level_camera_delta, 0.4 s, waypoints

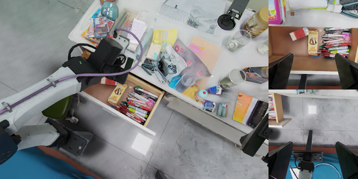R 322 459 -31, 19 89 41, 89 1 -45, 87. L -78 659 255, 28 82 51, 89 -1 -46, 86. Camera 1028, 0 97 25, 100 0 0

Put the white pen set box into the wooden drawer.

R500500500 L557490648492492506501
